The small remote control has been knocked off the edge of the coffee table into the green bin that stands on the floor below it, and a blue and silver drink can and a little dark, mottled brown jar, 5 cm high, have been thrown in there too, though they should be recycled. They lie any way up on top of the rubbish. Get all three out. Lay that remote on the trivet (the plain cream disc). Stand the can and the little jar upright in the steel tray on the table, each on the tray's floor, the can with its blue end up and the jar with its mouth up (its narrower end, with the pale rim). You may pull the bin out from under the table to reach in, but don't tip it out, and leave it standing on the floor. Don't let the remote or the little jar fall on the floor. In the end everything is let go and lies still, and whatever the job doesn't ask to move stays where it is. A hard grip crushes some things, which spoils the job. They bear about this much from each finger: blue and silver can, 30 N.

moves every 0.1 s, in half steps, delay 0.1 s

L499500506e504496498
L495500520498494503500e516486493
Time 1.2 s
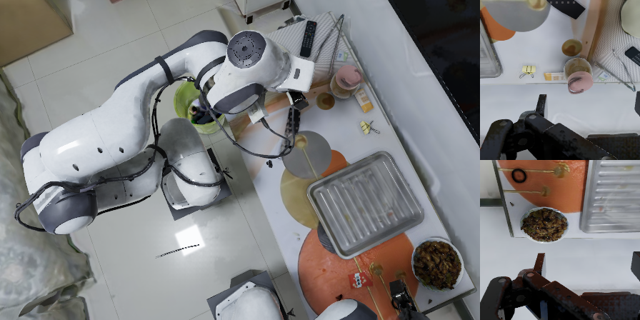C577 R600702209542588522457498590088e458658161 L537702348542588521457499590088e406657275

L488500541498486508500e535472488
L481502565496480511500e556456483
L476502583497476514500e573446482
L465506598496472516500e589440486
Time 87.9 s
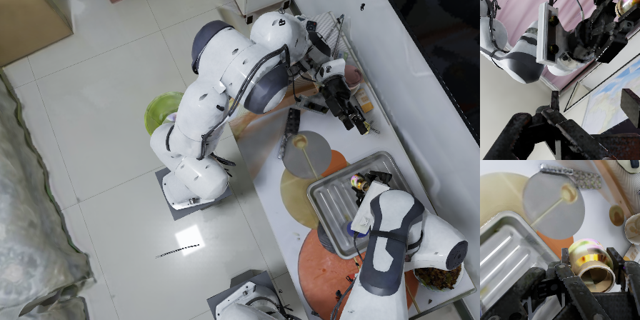C577 R586735287476580555529452583043e521631180 L579709317526468409578563501065e497647332

R504568481476500489490
R503566486475500488490
R504568484475500488490
R504568481475500488490
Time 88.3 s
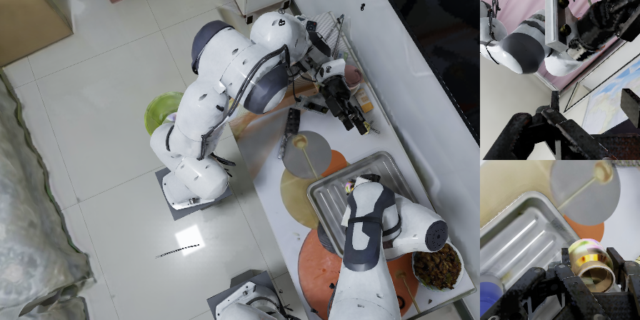C577 R586751283484591538524466591043e523631188 L579709317526468409578563501065e496647332

R504566481476500489490
R505566482476502489490
R503566483475500491490
R504562484477500492490
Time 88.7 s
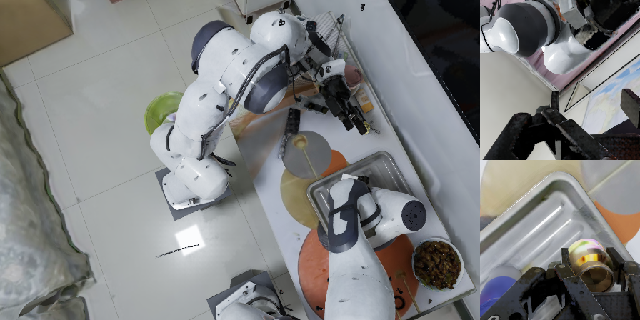C577 R586764280492597522522480596043e526632196 L579709317526468409578563501065e496647332

R505552487482500492490
R505540491485500494490
R503522495490500497490
R504518498493500496490
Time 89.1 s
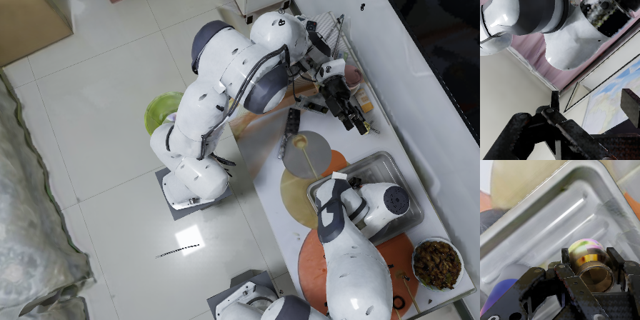C577 R586774277496599510521491597043e529634203 L579709317526468409578563501065e496647332

R503520495493500496490
R501526494490500497490
R502522497492500498490
R504514498494500499490
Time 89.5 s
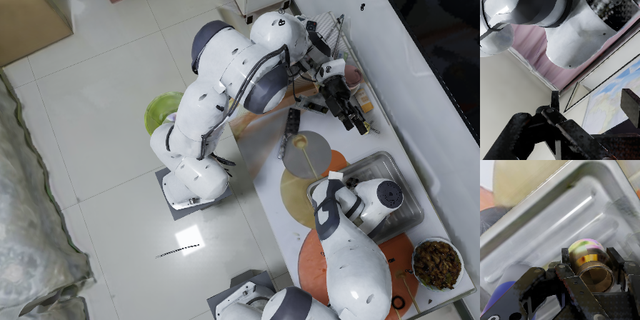C577 R586778276499600504521496598043e530635206 L579709317526468409578563501065e496647332

R501514494494500499490
R503516495494500499490
R502516497
R503510499
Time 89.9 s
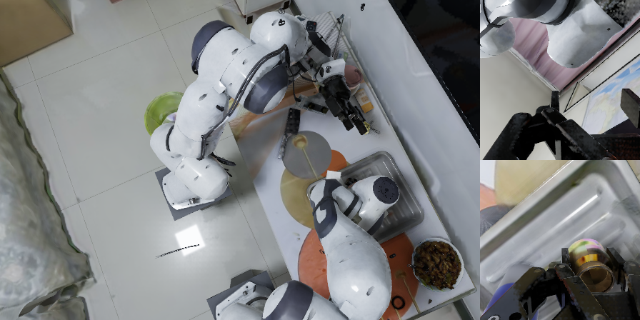C577 R586780276500600501521499598043e531636208 L579709317526468409578563501065e496647332

R503504499
hold
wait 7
R500522500498500499490
R500538500
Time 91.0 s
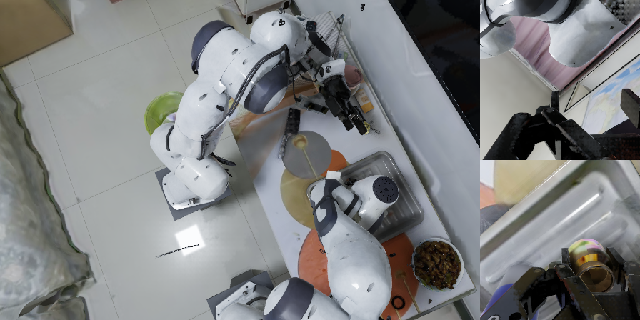C577 R586782275500600500521500598043e532637210 L579709317526468409578563501065e496647332

R502544501
R501520503
R499510502
R499512502
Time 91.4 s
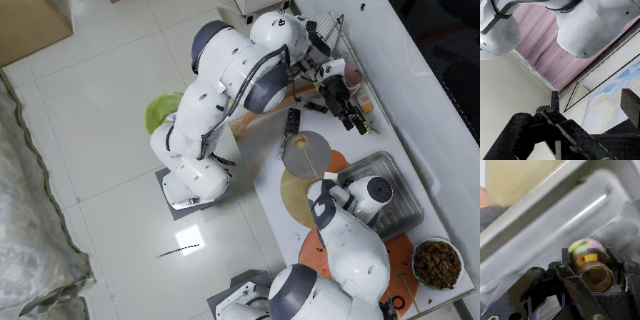C577 R587788275500600499521501598043e534639215 L579709317526468409578563501065e496647332

R500520500
R502518501
R502514501
R499514502
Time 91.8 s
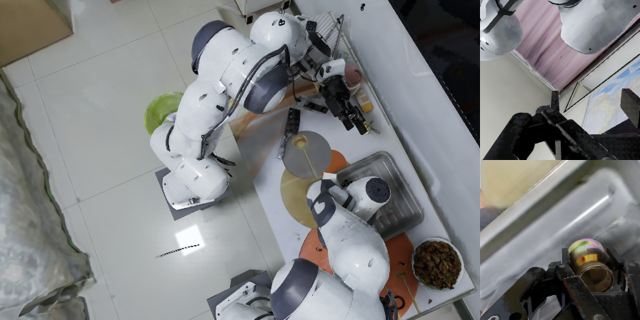C577 R587791275500600499521501598043e535641217 L579709317526468409578563501065e496647332

R499516502
R499512502
R502504501
hold
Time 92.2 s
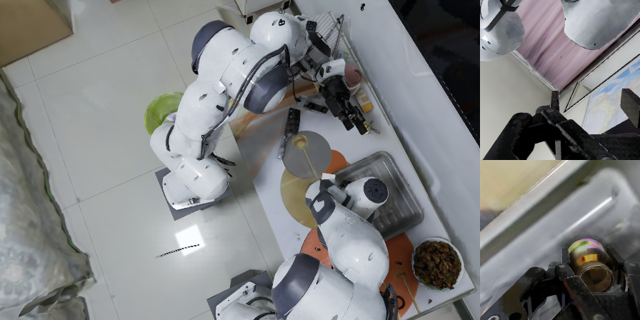C577 R586794275500600499521501598043e536642219 L579709317526468409578563501065e496647332

hold
hold
hold
hold
R500500500500500500526
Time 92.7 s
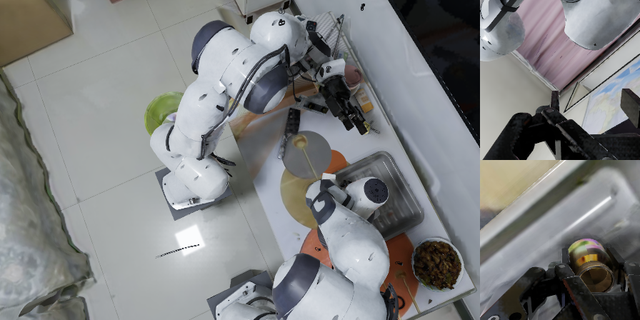C577 R587794275500600500521500598043e536642219 L579709317526468409578563501065e496647332

R500500500500500500526
R500498500500500500526
R500498500500500500519
R500500500500500500510
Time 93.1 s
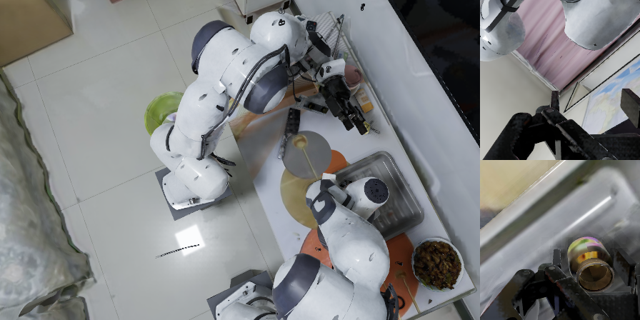C577 R587794275500600500521500598059e536642219 L579709317526468409578563501065e496647332

hold
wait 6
R500476500
R500452500
R498422499
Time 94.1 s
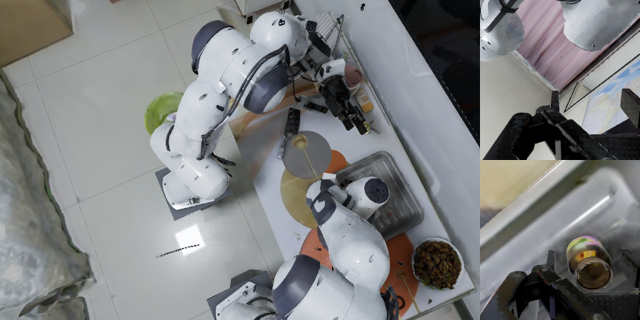C577 R587792276500600500520500598069e535641217 L579709317526468409578563501065e496647332

R496412495
R496408495
R498406496
R498404496500500500519
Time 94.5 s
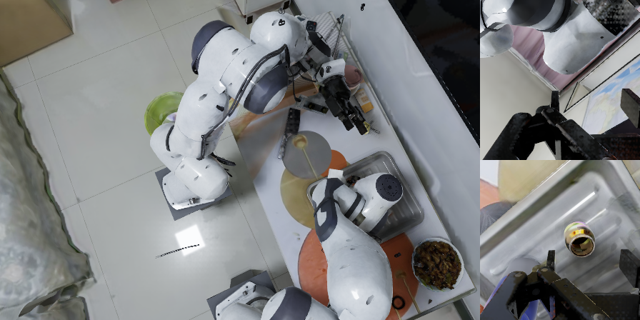C577 R587773276500600500520500598069e529635204 L579709317526468409578563501065e496647332

R498404496500500500519
R498444496498502499517
R499484497497502501507
R500512500
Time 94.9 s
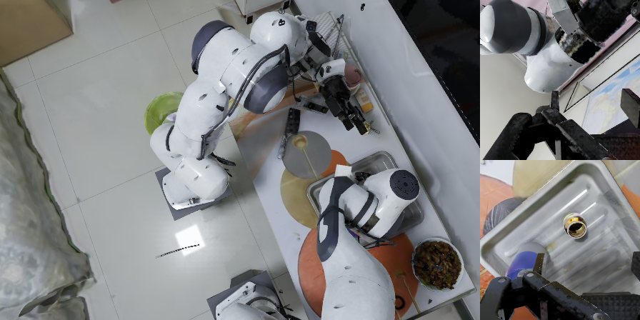C577 R586758275500600500521500598088e524632194 L579709317526468409578563501065e496647332

R501506503
R499496502
R498498499
hold
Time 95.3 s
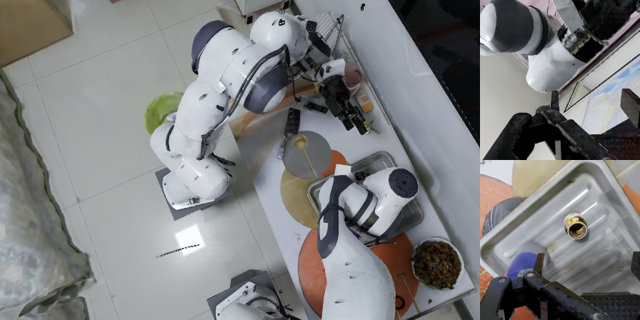C577 R587759276500600499521501598088e525632195 L579709317526468409578563501065e496647332

hold
hold
hold
hold
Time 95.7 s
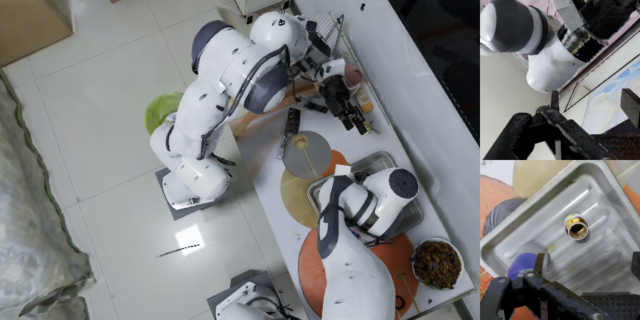C577 R587759275500600499521501598088e525632195 L579709317526468409578563501065e496647332

hold
hold
hold
hold
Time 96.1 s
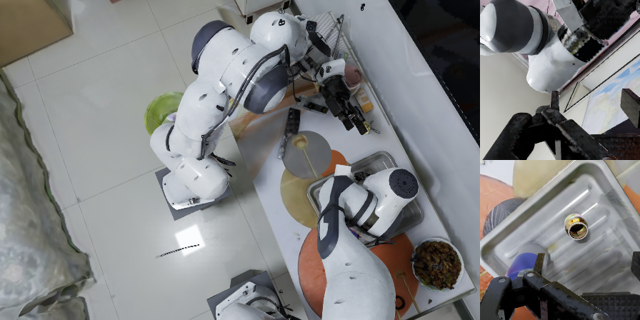C577 R587759275500600499521501598088e525632195 L579709317526468409578563501065e496647332

hold
hold
hold
hold
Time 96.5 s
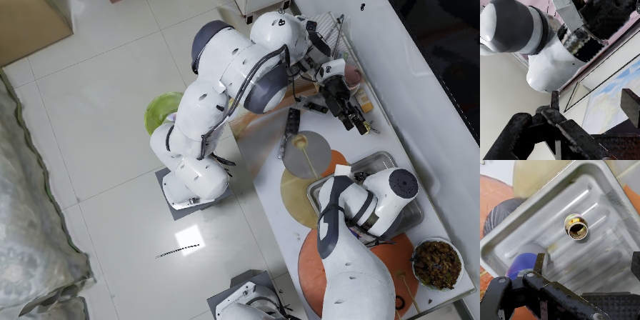C577 R587759275500600499521501598088e525632195 L579709317526468409578563501065e496647332

done
